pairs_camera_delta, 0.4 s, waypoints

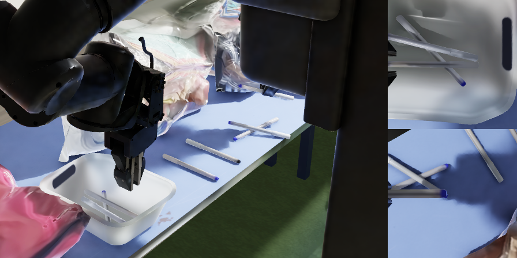R 170 -92 1423, -33 87 36, -28 -46 84, 8. L -115 90 1116, -9 84 54, 53 -42 74, 16. Camera 724, 0 -87 -50

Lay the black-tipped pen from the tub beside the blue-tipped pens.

R: position x=+1 y=+1 z=-2 rotation rx=+4.9 ry=-13.3 rz=-5.9 grip=-8 | L: position x=-12 y=+19 z=+19 grip=-1
